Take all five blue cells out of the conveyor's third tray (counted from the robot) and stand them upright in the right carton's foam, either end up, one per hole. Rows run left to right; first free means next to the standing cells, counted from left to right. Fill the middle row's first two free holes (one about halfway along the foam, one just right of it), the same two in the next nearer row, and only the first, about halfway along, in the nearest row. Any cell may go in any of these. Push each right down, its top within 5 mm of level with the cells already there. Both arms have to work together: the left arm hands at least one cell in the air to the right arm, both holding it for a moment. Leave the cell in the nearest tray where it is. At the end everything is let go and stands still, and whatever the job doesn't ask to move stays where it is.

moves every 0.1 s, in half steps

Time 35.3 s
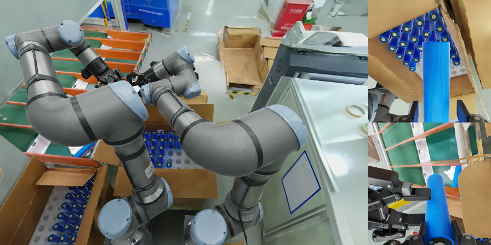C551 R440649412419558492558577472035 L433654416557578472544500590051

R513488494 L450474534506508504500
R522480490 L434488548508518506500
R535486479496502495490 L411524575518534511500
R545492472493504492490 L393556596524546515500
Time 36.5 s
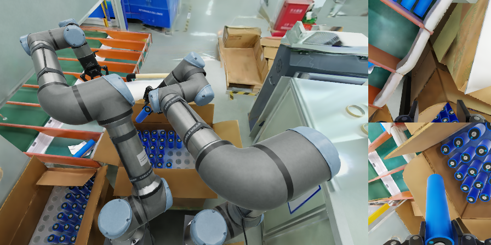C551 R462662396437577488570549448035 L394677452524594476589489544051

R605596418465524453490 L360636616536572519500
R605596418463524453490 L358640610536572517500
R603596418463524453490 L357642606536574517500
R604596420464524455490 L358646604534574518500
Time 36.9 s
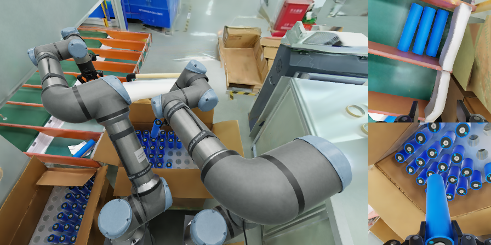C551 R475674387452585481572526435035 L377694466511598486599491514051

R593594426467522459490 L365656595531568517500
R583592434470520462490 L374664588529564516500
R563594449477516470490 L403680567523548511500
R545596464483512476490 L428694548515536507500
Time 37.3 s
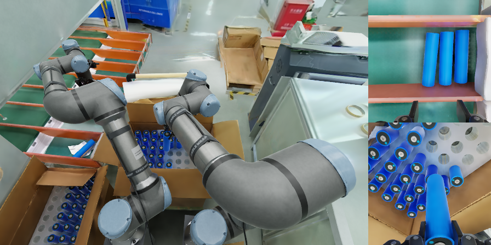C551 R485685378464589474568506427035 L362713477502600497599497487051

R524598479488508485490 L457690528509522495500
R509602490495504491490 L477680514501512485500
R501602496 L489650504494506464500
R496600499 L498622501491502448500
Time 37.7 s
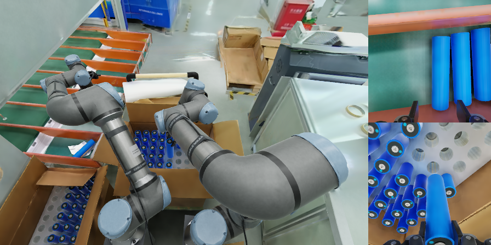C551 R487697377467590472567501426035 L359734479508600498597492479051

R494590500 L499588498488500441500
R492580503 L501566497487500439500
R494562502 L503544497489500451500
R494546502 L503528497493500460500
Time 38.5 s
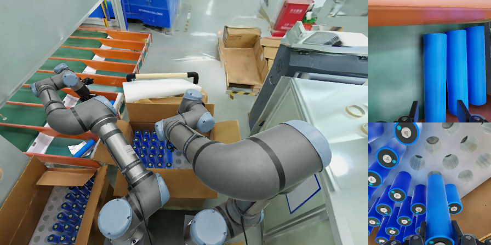C551 R487709377468590472567501426035 L359745479539592491589460481051

R498504501
hold
hold
hold
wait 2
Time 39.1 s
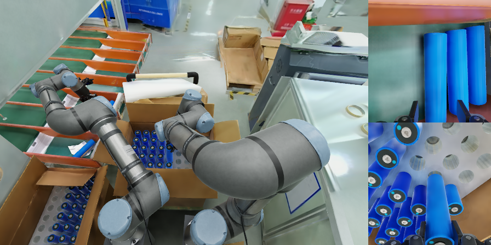C551 R486710377468590471567500426035 L359745479540591492589459481051

hold
hold
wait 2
R501504502 L503504501498500501492
R501510502 L504512501498500501492
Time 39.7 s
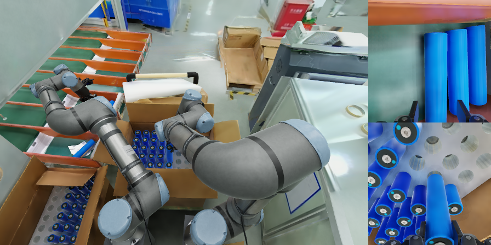C551 R486710377468590471567500426035 L359745479540591492589459481051

R501516502498502501490 L507518502498500501492
R501522502 L511524501
R500524500 L511526501
R500524500 L514530497
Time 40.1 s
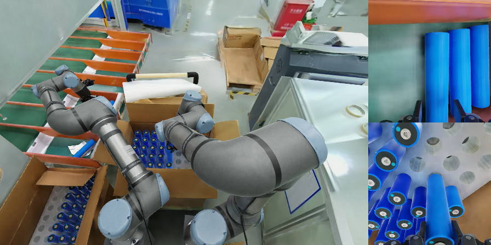C551 R486712377467590471566500425035 L360748479540591491589459481042

R499522498 L514528497
R499522498 L512526498
R499524498 L511520501
R499528498 L511516501
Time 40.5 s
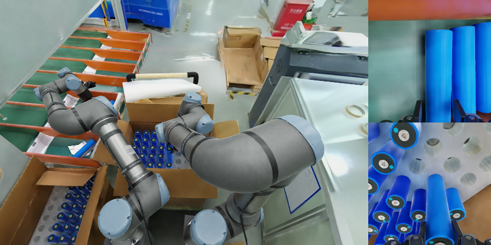C551 R486714377467590471566500425035 L361752479540591491589459481042

R499530498 L509514501
R500532500 L509514501
R500534500 L509512501
R500534500 L509510501
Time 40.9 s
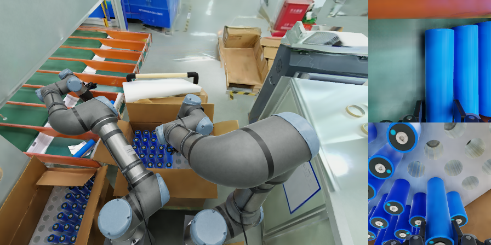C551 R486717377467590471566500425035 L362754478540591491589459481042

R499534498 L506506500
R499534498 L504502501
R499534498
R499534498
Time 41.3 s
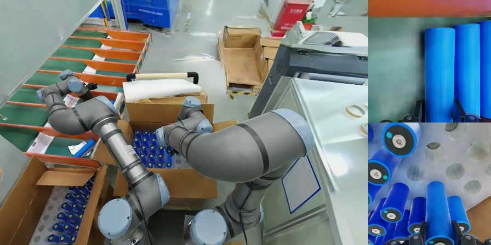C551 R486722377467590471566500425035 L362755478540591491589459481042

R499534498 L503498503
R499536498 L503496503
R499536498 L501498502
R499536498
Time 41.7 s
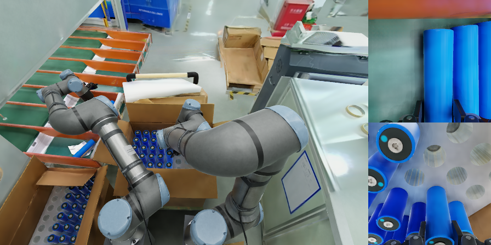C551 R486725377467590471566500425035 L363754478540591491589459481042

R501534497
R501534497
R501534497
R500532500
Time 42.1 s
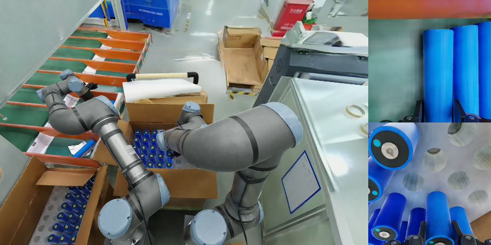C551 R486729377467590471566500425035 L363754478540591491589459481042

R500530500
R500528500
R499522498
R501516497
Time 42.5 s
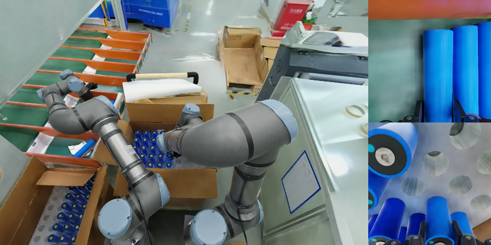C551 R486732377467590471566500425035 L363754479540591491589459481042

R501510497
R501506497
R501504497
hold
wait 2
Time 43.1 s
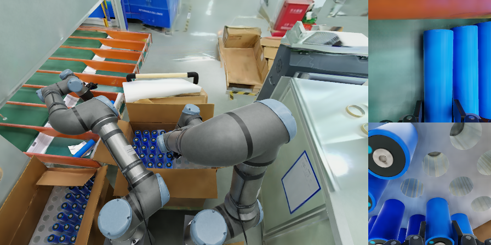C551 R486732377467590471566500425035 L363754479540591491589459481042

R502502499500500500514 L502500499500500500460
R502502499500500500510 L502500499500500500460
R502502499500500500510 L502500499500500500460
R500502500500500500510
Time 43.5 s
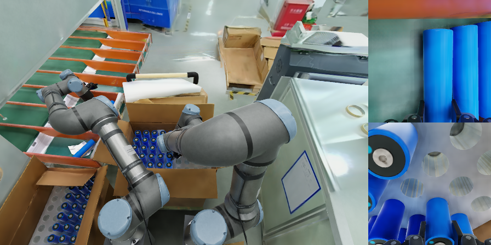C551 R486732377467590471566500425041 L363754478540591491589459481034

R500492500500500500510 L503490501500500500466
R500484500 L501486502500500500466
R502466499 L494460508502500506466
R500450500 L487434517504500511490
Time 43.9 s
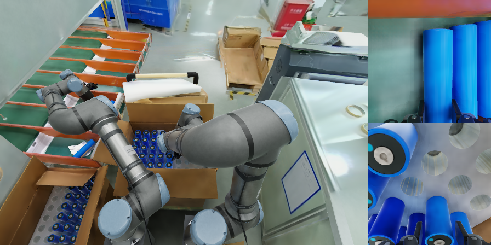C551 R486731377467590471566500425045 L363753478540591491589459481034

R500426500 L489416518509500533490
R500408500 L495406516511500551490
R499382503 L502390512514500561490
R499362503503498501500 L506374506514500565490
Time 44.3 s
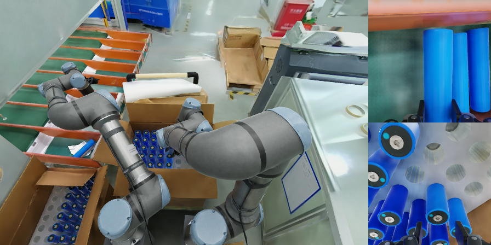C551 R486721377467590471566500425045 L362743480523597494595476480034

R489348512507496508500 L510340503512500553490
R482340517511492513500 L508310499510498541490
R468340530518488521500 L528300482501486527490
R457342540522486528500 L547300465493476515490
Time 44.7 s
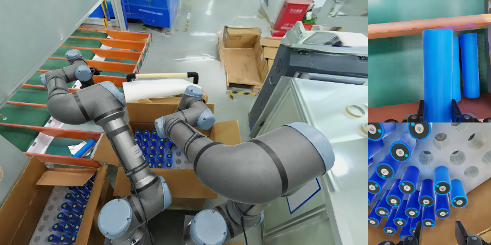C551 R484702379463589474568506427045 L363723480504600498598495481034

R447346550527482535500 L579312439482458504490
R439350557530480538500 L605324418475444496490
R436352560533480541500 L621332404471434491490
R433352563535478541500 L633336395468428488490
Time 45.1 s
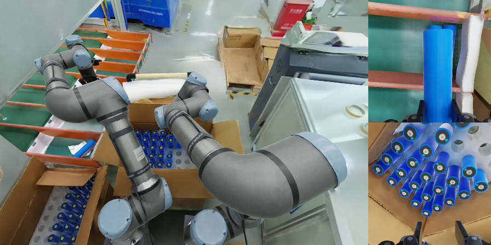C551 R477684386452585481571525434045 L374702471506599490600494502034

R433352563536478543500 L639342387466426486490
R431350564536478543500 L646350382465424484490
R431350564536478543500 L648356377463424483490
R431350564536478545500 L651364372463424483490
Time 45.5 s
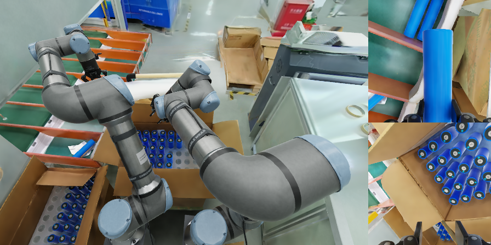C551 R469667393438578488570547446045 L391684457518596479593490534034

R433354563534478543500 L654376365462424481490
R435358563534480543500 L657384360462424481490
R438370559531480540500 L658392355462426481490
R440382554529482536500 L659398353461426479490
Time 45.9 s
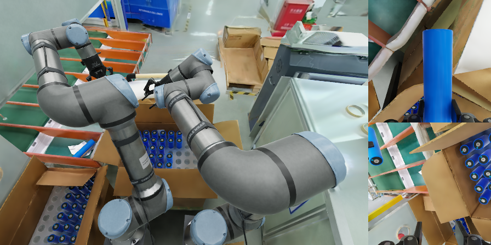C551 R461650401426567492564566460045 L409670441533590472577491563034

R439410550525484530500 L656404356462428481490
R438436547521488524500 L651410360462430481490
R440468540515492518500 L633422376467438484490
R441494533510494511500 L615432391471446484490
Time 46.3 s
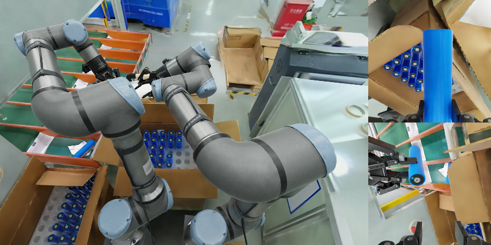C551 R454641407420559494558576470045 L427659424548583470555498583034

R452506525506496506500 L588448417479460488490
R462514519 L565462437484470491490
R476510510 L541474460490480495490
R486508507 L526484476495488498490
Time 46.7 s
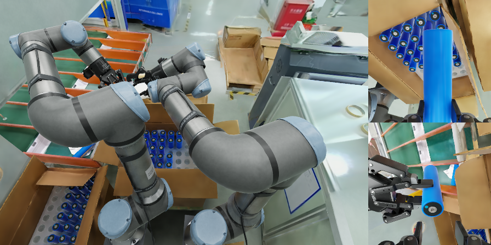C551 R449642409419558494557577472045 L435654416556578472543502590034

R492504503 L515490488497494499490
R496502501 L508494493
L503496497
L502498499
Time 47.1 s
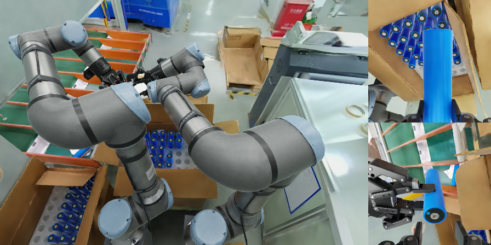C551 R448643409419558494557577472045 L437653414556578472541503591034

L502498499
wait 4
R489504506498500501512
R479510512498500501512
R463520517498498501512
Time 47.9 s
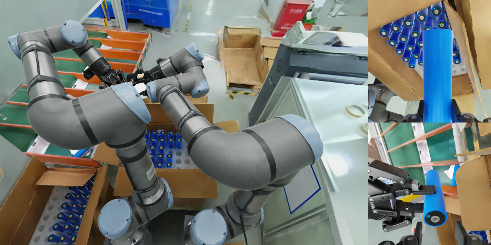C551 R447643410419558494557577472048 L437653414556578472541503591034

R454530520498498501512
R456532519498498501505
R461530515
R474522511
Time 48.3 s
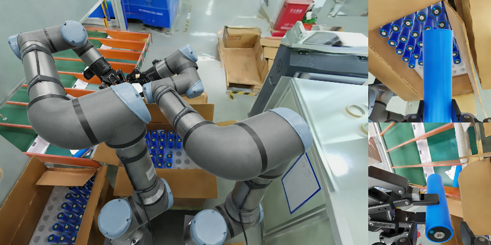C551 R442647412419558493557577472057 L437653414556578472541503591034

R484514508
R492506503
R496502501
hold
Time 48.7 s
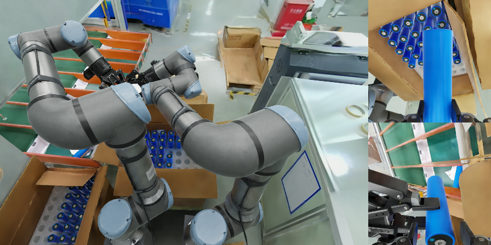C551 R440648413419557492557577472056 L437653414556578472541503591034

hold
hold
R500502500500500500460
R498502501500500500460
R498502501500500500460
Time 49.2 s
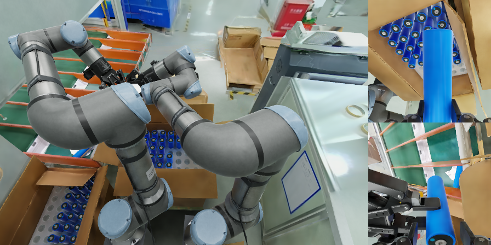C551 R440648413418557492557577472052 L437653414556578472541503591034

R500502500
R500500500500500500460
R502498499500500500465
R502498499500500500465
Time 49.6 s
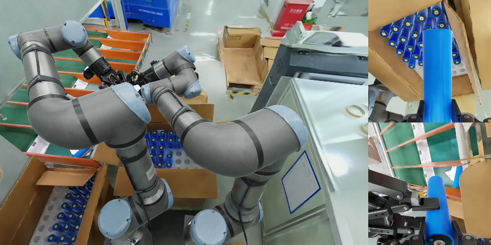C551 R440648413419558493557577472035 L437653415556578472541503591035

R502498499500500500466
hold
hold
L500498500500500500516
L500496500500500500516
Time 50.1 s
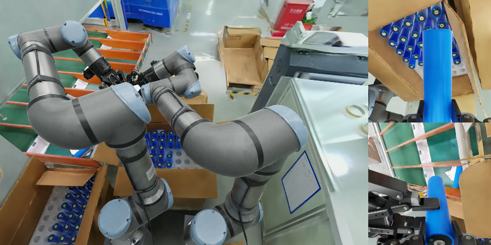C551 R440648413419558493557577472035 L437653415556578472541503591035

L498494501500500500516
L496492501500500500516
R506494498 L484478510500500500514
R509490495 L470464517
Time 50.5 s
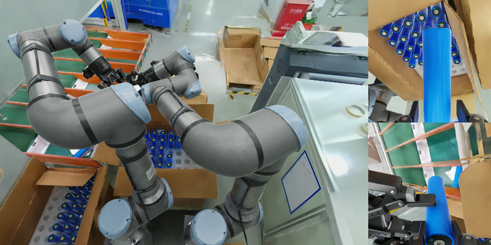C551 R440648413419558492557577472035 L436652415556578472541503591050

R524482490 L452472533505508502500
R537476483499502498490 L438486549510518505500
R555494470493506492490 L418524575518534509500
R572514458488512483490 L402558597525548512500
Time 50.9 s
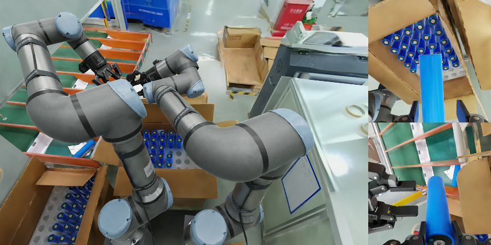C551 R444646411419559493558576470035 L429651420553580471547500588050

R591542446480518473490 L388584619531560517500
R607564436473522465490 L380602632536568519500
R619578428469526460490 L376612638539572521500
R625588421468528456490 L375618640539574521500
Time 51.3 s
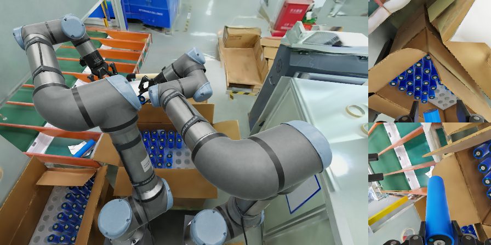C551 R458654403429570493565562456035 L413664437537588471572492569050

R628592418465530455490 L375622640539574521500
R630596417465530455490 L375626640537572521500
R630596417465530455490 L376630638536572519500
R632596417465530453490 L377632635536570519500
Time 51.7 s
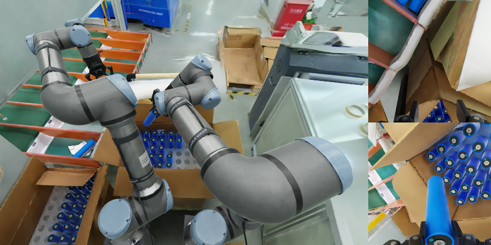C551 R471665394440580491568544442035 L400677452523594476588490546050

R632596417465530453490 L378636631534568518500
R632596415465530453490 L380638630534566518500
R628594418465528455490 L379640628534566518500
R625594419468528456490 L378642626534566518500
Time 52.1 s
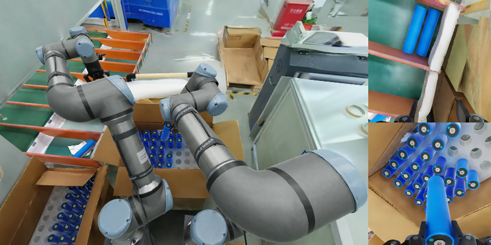C551 R487676385455588485567522429035 L386694468510598486598492518050

R606596432473524463490 L384650618532562512500
R586598443476520468490 L390658612530558509500
R557602462484514478490 L415674586521544495500
R534606476488510485490 L439688563514532480500
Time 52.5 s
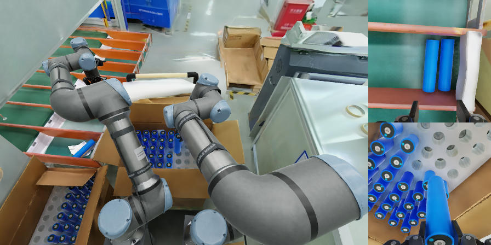C551 R498688377466592479562505422035 L373713481505600496600495493050

R515610488493506492490 L465688539506518462500
R502612495496502495490 L482684521500510445500
R497602499 L492654509496504440500
R496592499 L499628503494502439500
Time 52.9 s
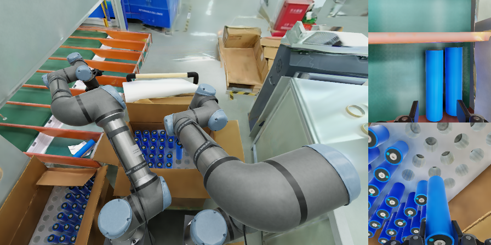C551 R499701377468592477561502421035 L370734485524597496596476487050

R496572499 L502592499495500449500
R496554499 L502566499495500460500
R498536501 L502540499497500473500
R498522501 L500524500499500484500
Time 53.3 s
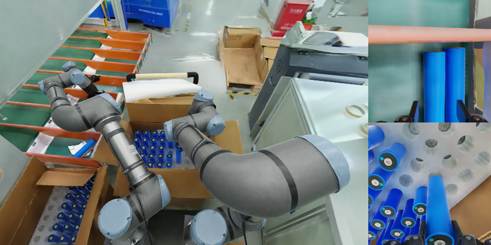C551 R499708377468592477561501421035 L370744485541591494590458488050

R500512500 L500512500499500492500
R500506500 L499506498
hold
hold
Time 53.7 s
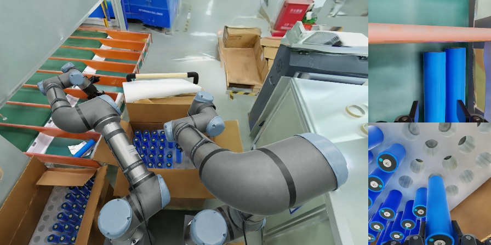C551 R499709377469592477561501421035 L370745485544590494589456488050

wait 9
R500506500 L501504502500500500492
R498512501 L504510501500500500492
R498518501 L506516500500500500492
R497522499 L510522499
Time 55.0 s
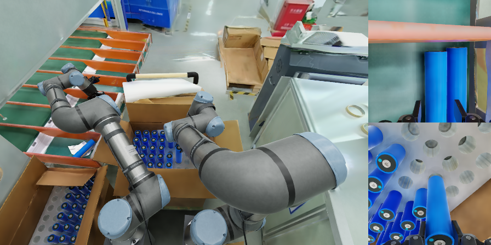C551 R498710377469592477561501421035 L370746485544590494589456488043

R497522499 L512526498
R499522498 L515526499
R500522500 L515524499
R500522500 L515524499
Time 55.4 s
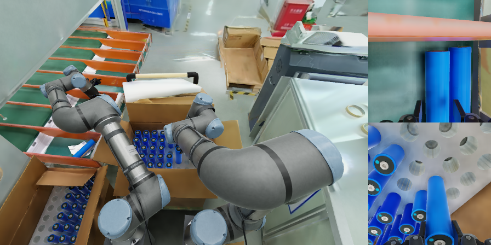C551 R498713377469592477561501421035 L372750484544590493589456488042

R500524500 L513520500
R500526500 L511518501
R500528500 L511516501
R500530500 L511514501
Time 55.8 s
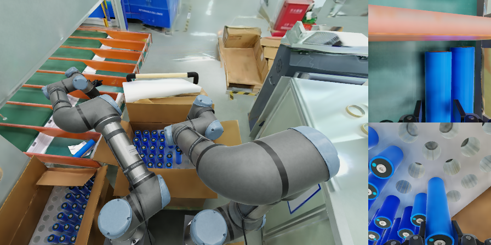C551 R498715377469592477561501421035 L373752484544590493589456488042

R500532500 L511512501
R500532500 L509512501
R500532500 L509510501
R500532500 L509510501
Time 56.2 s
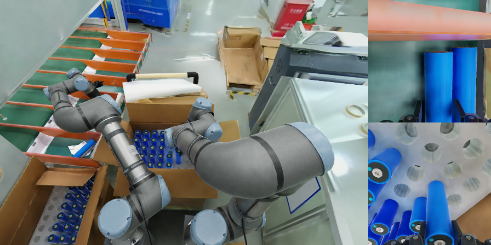C551 R498719377469592477561501421035 L374754484544590493589456488042

R500534500 L507506502
R500534500 L505502502
R500534500
R500534500
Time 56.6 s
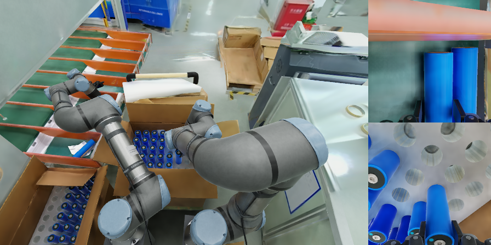C551 R498723377469592477561501421035 L374755484544590493589456488042

R500532500
R500532500
R500532500
R500534500
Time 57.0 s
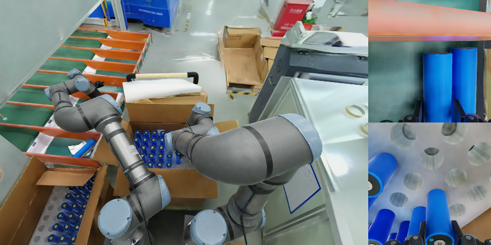C551 R498727377469592477561501421035 L375754484544590493589456488042

R499532498
R499532498
R499530498
R500526500
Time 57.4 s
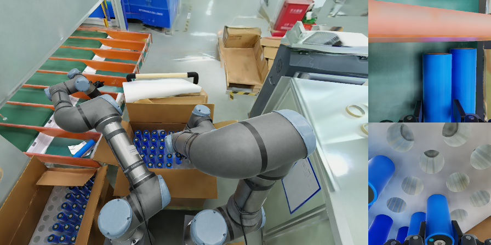C551 R498730377469592477561501421035 L375754484544590494589456488042

R500520500
R500514500
R500508500
R500504500
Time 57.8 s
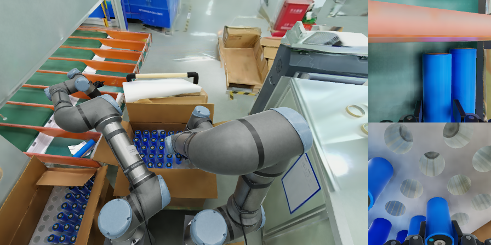C551 R498732377469592477561501421035 L375754484544590494589456488042

hold
hold
hold
R500502500500502500514 L499502498500500500460
R500502500500502500509 L499500498500500500460
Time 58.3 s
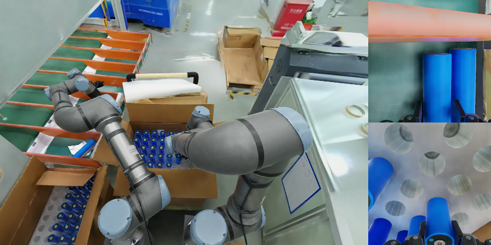C551 R498732377468592477561501421035 L375754484544590494589456488042

R500500500500502500509 L499500498500500500460
R502500499500500500509
R502486499500500500509 L500498500500500500466
R502472499 L498496501500500500466
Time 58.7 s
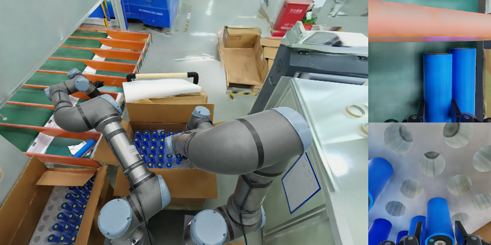C551 R498732377468592477561501421044 L375754484544590494589456488034

R502450499 L491470505501500502466
R501432502 L483444512501500504490
R501402502 L487396513505500526490
R501378502 L498358511507500546490
